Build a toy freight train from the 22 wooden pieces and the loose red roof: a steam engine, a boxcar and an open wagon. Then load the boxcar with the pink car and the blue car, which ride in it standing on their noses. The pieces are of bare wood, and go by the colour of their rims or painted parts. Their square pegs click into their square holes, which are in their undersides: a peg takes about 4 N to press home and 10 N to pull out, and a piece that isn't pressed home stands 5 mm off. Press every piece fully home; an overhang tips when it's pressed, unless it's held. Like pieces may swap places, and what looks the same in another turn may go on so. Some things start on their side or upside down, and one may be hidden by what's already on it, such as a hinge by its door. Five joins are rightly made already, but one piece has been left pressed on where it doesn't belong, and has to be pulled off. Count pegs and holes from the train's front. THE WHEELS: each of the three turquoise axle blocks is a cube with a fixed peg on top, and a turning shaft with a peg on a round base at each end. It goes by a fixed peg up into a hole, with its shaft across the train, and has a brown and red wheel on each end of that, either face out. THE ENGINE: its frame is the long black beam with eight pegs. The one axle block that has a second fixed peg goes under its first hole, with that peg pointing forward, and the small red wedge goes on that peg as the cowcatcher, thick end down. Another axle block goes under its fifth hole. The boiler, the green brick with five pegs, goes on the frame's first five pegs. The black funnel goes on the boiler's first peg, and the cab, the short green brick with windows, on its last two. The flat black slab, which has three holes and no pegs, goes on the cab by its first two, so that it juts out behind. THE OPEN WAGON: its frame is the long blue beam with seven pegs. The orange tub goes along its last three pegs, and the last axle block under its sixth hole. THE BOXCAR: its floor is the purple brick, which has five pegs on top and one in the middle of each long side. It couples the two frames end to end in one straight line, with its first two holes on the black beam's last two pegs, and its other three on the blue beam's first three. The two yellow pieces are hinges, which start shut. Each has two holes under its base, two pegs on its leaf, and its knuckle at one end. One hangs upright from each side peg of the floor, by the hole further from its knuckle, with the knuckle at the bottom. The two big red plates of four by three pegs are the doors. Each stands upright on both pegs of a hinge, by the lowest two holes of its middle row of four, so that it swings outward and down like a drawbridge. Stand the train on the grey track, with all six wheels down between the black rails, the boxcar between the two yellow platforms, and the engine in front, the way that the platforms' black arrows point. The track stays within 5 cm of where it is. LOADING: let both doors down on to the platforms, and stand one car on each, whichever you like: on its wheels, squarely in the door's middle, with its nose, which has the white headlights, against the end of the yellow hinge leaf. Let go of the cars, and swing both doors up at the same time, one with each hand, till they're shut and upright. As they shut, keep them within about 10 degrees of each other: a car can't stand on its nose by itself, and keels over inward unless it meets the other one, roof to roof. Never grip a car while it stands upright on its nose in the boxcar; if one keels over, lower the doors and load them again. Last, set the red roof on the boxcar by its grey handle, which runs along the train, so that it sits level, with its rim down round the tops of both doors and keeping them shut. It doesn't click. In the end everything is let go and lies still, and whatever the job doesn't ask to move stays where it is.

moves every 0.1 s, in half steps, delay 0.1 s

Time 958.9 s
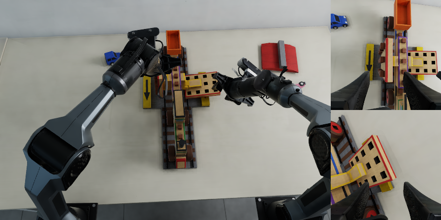C564 R546686360464585539579550464057 L490655363509587548599488502057

L503522506503504504500
L506526505
L508528506
L508526506
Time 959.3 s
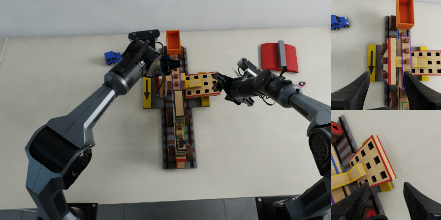C564 R546686360464585539579550464057 L490658364508587548599490502057

L508520506
L508516506
L509512505
L509510505
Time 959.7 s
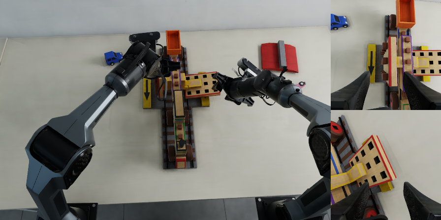C564 R546686360464585539579550464057 L490659364508587548599490501057

L509510505
L509510505
L507510504
L507510504
L507508504
L509508505
L509508505
L509508505
L507508504
L507508504
L507508504
L505508503
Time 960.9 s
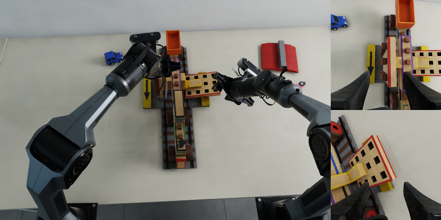C564 R546686360464585539579550464057 L490659364508587548599490501057

L505508503
L505506503
L505506503
L505506503
L505506503
L505506503
L504504502
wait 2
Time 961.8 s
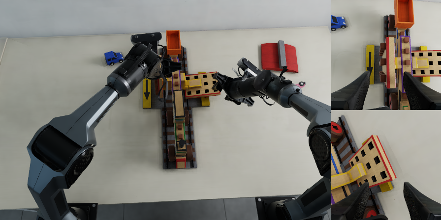C564 R546686360464585539579550464057 L491660364509587549599490500057

hold
L500520500
L500540500
L496550503
L494554503499500497500
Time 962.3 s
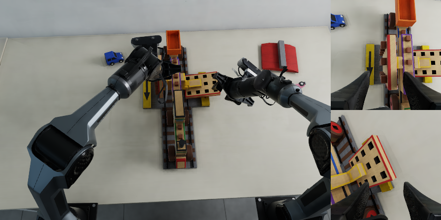C564 R546686360464585539579550464057 L491666364509587548600490500057

L478542507500504491500
L464530508501508485500
L456526511499508479500
L456518511499510475500
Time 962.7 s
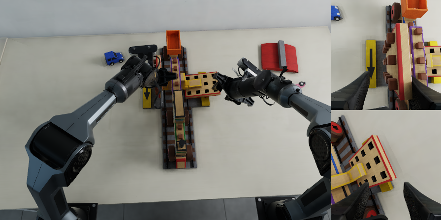C564 R546686360464585539579550464057 L486674364515587547599485497057

L459522510498510474500
L461526511497510476500
L466532509494510477500
L470536509493510478500
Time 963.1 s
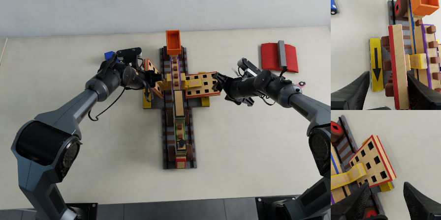C564 R546686360464585539579550464057 L480679366529586543596472493057

L475542510491510478500
L479548510489510478500
L484548510486512479500
L490548506483512480500
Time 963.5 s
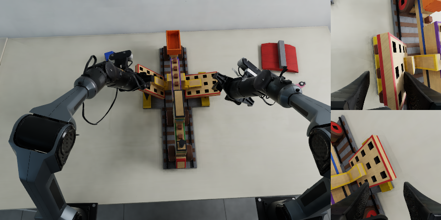C564 R546686360464585539579550464057 L476688368541584535591460490057

L498530504488510485500
L496520503489508486500
L495514502491508486500
L495510502493508487500
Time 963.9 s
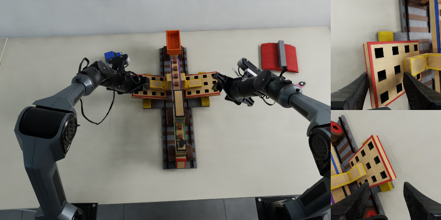C564 R546686360464585539579550464057 L474693368546584529589455489057

L491502495496506491500
L490496493497504494500
L488492492498502495500
L488492489
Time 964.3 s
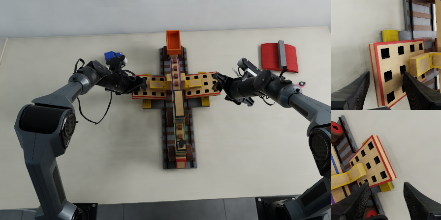C564 R546686360464585539579550464057 L472695368548583527587453489057

L487492486
L485490485
L489490487
L494492490
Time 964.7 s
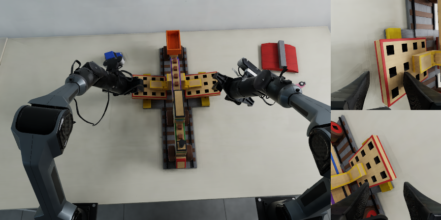C564 R546686360464585539579550464057 L470695367549583527587453489057

L497492492
L499492493
L499492493
L499492493
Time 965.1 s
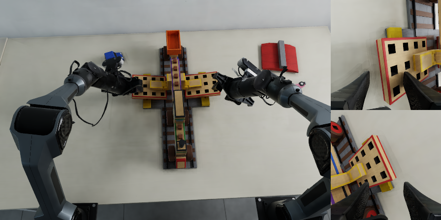C564 R546686360464585539579550464057 L470695366549583527587452489057

L500492496
L501494498
L502494501
L502494501
